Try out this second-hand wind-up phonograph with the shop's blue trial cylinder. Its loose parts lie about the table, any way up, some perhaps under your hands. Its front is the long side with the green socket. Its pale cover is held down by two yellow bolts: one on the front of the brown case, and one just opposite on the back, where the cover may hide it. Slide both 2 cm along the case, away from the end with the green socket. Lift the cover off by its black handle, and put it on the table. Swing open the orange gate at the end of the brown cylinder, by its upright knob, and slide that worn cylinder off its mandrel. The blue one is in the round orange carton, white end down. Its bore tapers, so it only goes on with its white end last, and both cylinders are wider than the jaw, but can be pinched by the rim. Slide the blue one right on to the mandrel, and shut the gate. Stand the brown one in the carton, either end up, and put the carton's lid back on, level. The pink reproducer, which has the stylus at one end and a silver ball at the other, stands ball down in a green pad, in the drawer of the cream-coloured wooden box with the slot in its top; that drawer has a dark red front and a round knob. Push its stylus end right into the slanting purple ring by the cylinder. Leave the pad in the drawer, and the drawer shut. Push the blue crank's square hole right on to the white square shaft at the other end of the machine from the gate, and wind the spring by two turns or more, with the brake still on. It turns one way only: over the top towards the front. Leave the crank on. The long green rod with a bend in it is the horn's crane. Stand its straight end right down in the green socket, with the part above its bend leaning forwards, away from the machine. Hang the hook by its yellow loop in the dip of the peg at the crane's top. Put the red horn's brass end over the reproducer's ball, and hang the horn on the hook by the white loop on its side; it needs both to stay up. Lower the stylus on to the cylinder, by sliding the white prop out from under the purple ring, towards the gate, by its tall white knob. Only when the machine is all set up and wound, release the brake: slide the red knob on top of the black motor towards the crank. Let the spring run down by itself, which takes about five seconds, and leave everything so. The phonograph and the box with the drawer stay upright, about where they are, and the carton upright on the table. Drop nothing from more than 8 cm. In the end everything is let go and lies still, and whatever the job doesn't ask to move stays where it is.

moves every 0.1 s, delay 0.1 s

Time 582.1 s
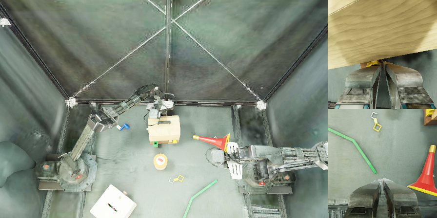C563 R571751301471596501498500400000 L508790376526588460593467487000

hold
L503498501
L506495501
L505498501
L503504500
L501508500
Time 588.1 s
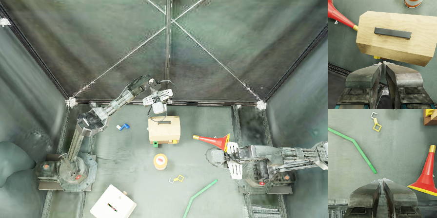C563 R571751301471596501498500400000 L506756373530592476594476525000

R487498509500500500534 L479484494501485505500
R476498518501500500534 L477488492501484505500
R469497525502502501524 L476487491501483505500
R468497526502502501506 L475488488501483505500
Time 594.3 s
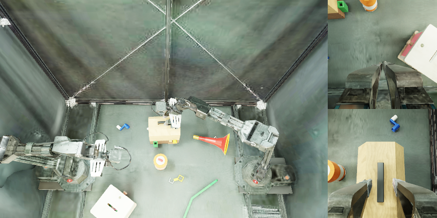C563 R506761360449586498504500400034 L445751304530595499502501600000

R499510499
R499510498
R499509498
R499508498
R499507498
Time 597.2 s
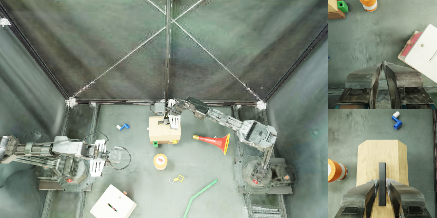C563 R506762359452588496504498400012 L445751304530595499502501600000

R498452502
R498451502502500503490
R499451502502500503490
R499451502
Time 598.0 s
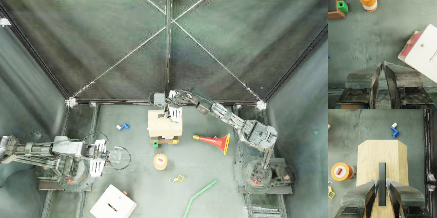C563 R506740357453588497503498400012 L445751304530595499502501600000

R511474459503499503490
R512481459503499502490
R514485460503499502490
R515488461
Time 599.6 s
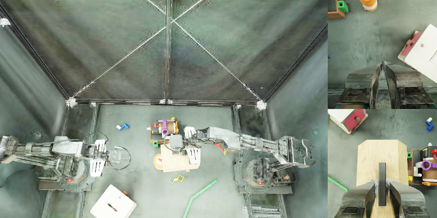C563 R523736311454589497509502400012 L445751304530595499502501600000

R511502476501497502490
R512505479502497501490
R515508477502498501490
R518510471501497501490
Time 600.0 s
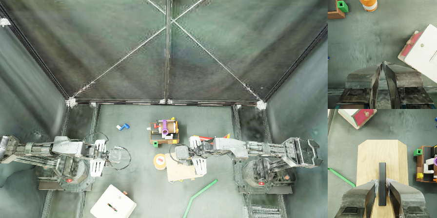C563 R528739302454589496512502401012 L445751304530595499502501600000

R511506478501497501490
R512507480501497501490
R515511479501497501490
R519514472501496502490
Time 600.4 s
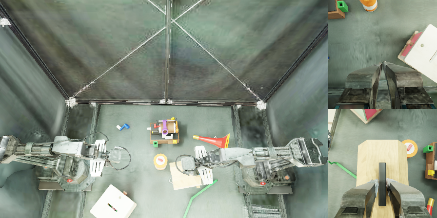C563 R534743293455589495516502401012 L445751304530595499502501600000

R512509480501497502490
R513510481501496501490
R516513480501496501490
R519516474501494501490
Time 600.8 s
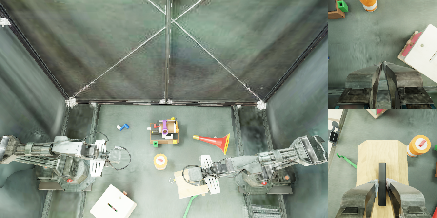C563 R540748284455589493520502402012 L445751304530595499502501600000

R512510481501495502490
R513510482501495502490
R516514480501495501490
R520517473500493501490
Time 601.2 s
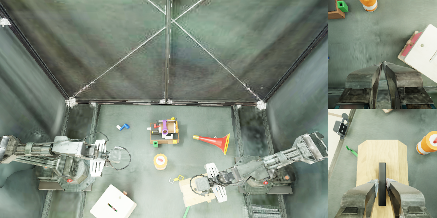C563 R546753276455588490526503404012 L445751304530595499502501600000

R513511481501495501490
R513511482500495502490
R516514480500494502490
R520517473500491502490
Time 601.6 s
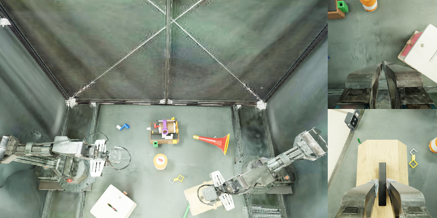C563 R553758269455588486532502405012 L445751304530595499502501600000

R514512481500493501490
R514512482500494501490
R516514481500494501490
R519516476500491502490
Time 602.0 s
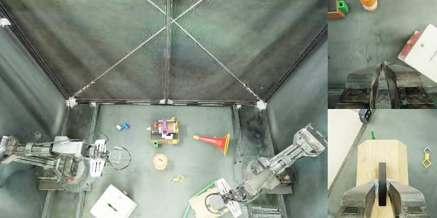C563 R560763261456588481540501408012 L445751304530595499502501600000

R514512481500493501490
R511510486500494501490
R510510488500496501490
R510510488500496501490
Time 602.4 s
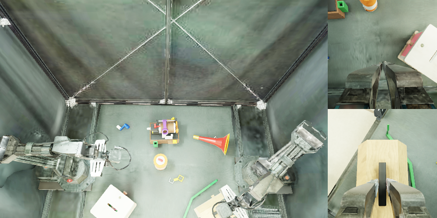C563 R566768254457587477547500412012 L445751304530595499502501600000

R508508489500496501490
R505506492500496501490
R504505494500497501490
R503504494
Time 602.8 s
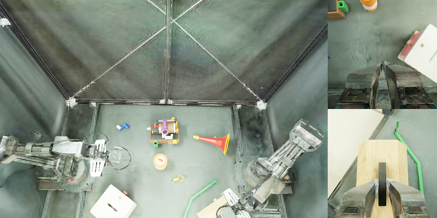C563 R570770251458587474551499414012 L445751304530595499502501600000

R503504494501498501490
R503504494
R503505495501497500490
R501504496
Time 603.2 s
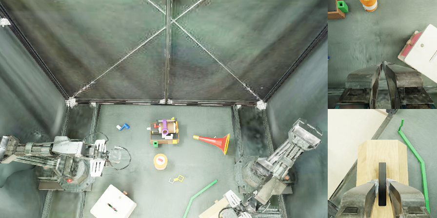C563 R572771249458587473552498415012 L445751304530595499502501600000

R499504498
R498503499
R498503499
R497502499
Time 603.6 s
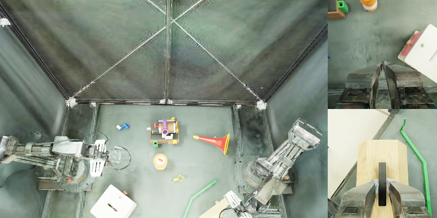C563 R572772249459587472553498415012 L445751304530595499502501600000

R498503500
R498501500
R498500500
hold
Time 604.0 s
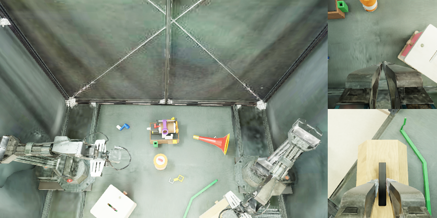C563 R572772249459587473554499416012 L445751304530595499502501600000

hold
hold
hold
R499499499
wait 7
R499503500
R499507501
R500510501
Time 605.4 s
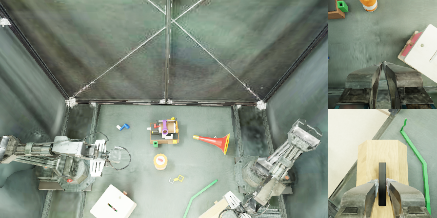C563 R572772248459587472554499416012 L445751304530595499502501600000

R501510503
R503511504
R503512504
R503513503
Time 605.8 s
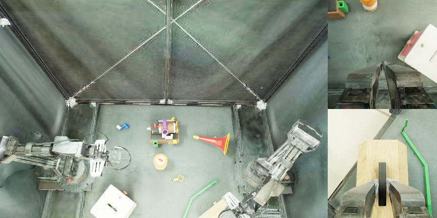C563 R571774248458586472555499416012 L445751304530595499502501600000

R504513503
R504510503
R504508503
R504506503
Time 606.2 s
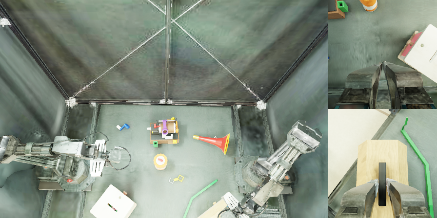C563 R571776248458586472554499416012 L445751304530595499502501600000

R504506503
R504506503
R504506503
R503504502
R502502501
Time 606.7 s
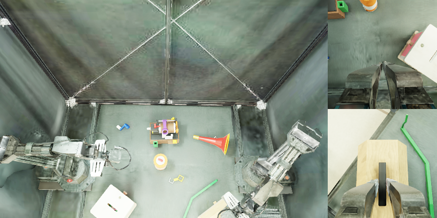C563 R572777249458587473554499416012 L445751304530595499502501600000

hold
hold
hold
R500500500500499500523
R500500500501499500523
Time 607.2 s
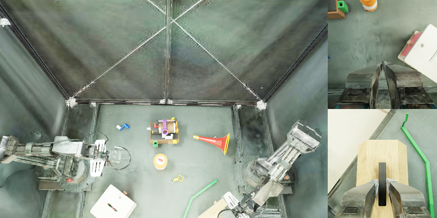C563 R572778249459587473554499416014 L445751304530595499502501600000

R500500500500500500517
hold
hold
hold
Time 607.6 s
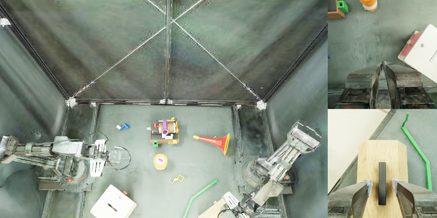C563 R572778249459587473554499416033 L445751304530595499502501600000

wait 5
R505489504
R510478507
R505473509501503497500
R497474509502506494500
R481480513503511492500
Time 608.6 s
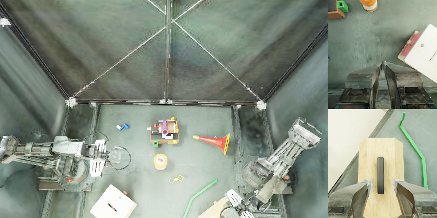C563 R574772251461588475553499415033 L445751304530595499502501600000

R469485517503514492500
R467490517504513493500
R466492517503512494500
R465493518503511494500
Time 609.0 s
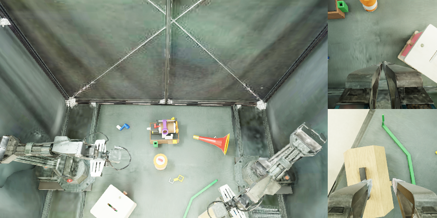C563 R565768257466593485539499408033 L445751304530595499502501600000

R463494521503512494500
R475495514502509496500
R476495515502508496500
R472496517502508496500
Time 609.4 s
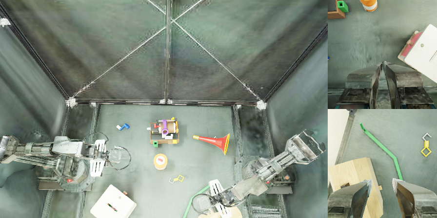C563 R555767263471595492528501404033 L445751304530595499502501600000

R465496523502511495500
R475496517501508496500
R477496517501507496500
R473497519500508496500
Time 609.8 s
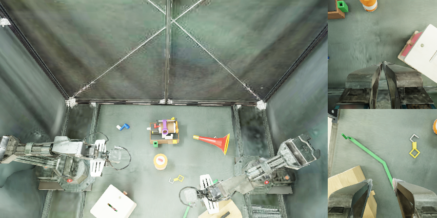C563 R545767270476597498517502402033 L445751304530595499502501600000

R468497525500510495500
R477497519500507497500
R478498519500507497500
R475499521500508496500
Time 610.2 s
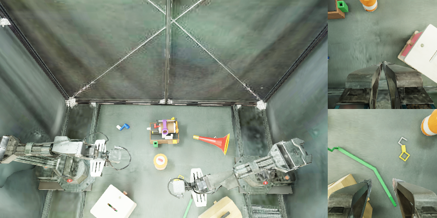C563 R536767277482598501508502400033 L445751304530595499502501600000

R471499528500510495500
R479497521499507497500
R480498521499507497500
R477499523499508497500
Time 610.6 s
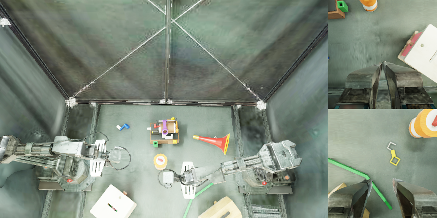C563 R528769285488599502498502400033 L445751304530595499502501600000

R473500529499510497500
R481497523499508498500
R481497522499507498500
R478498525498508498500
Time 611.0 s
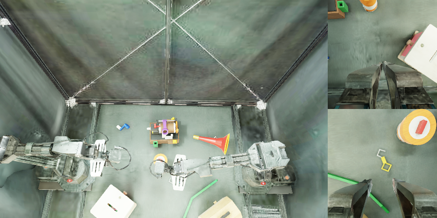C563 R521771294494600503488502401033 L445751304530595499502501600000

R475499530498510498500
R482497524499508500500
R483497524499508500500
R479497525499509500500
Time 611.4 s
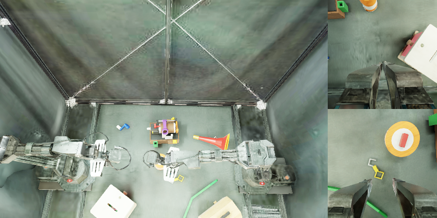C563 R514773302498600502478501402033 L445751304530595499502501600000

R477498530498510499500
R484496525499509500500
R487495521499508501500
R488495517499506501500
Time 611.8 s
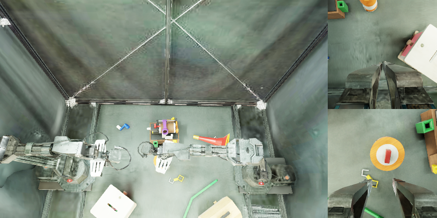C563 R507775312501600501468501405033 L445751304530595499502501600000

R488495516499506501500
R490494515499506501500
R492493513500505502500
R494492510500504502500
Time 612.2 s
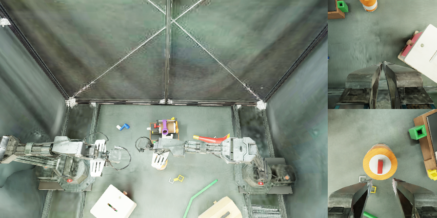C563 R504777316502600500463501407033 L445751304530595499502501600000

R494492509500504502500
R494492509500503502500
R494491508500503502500
R495491508500503502500
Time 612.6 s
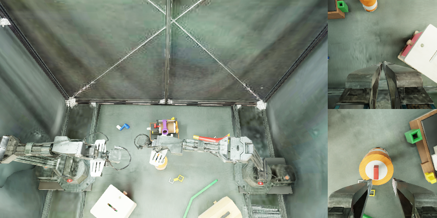C563 R503777319502600500460501408033 L445751304530595499502501600000

R496490506500503502500
R497489504500502502500
R498489503
R498489502
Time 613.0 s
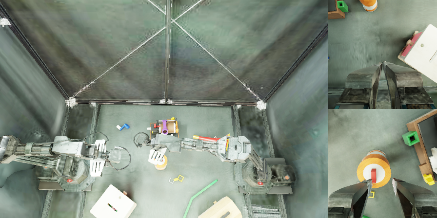C563 R502778320503600500459501409033 L445751304530595499502501600000

R499490502
R499489502
R499490501
R499491500
R499492499
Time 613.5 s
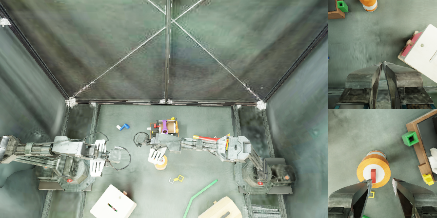C563 R502777321502600500458501409033 L445751304530595499502501600000

R500493500
R500494500
R500497500
hold
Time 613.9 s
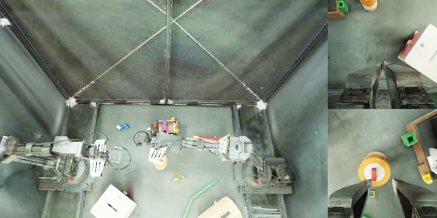C563 R501775321501600500458500409033 L445751304530595499502501600000

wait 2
R499505491
R499509484
R500511480
R500509482
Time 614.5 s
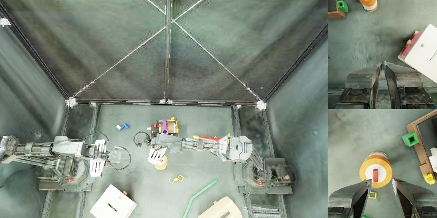C563 R501776319500600500457500410033 L445751304530595499502501600000

R501511489
R502513495
R503514497
R502511498
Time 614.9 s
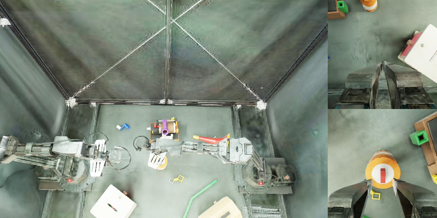C563 R501779316500600500457500409033 L445751304530595499502501600000

R502511498
R502512500
R503514500
R503515500
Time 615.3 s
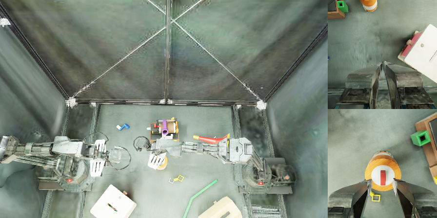C563 R501781316499600500457499410033 L445751304530595499502501600000

R504513500
R503511500
R503509500
R503508500
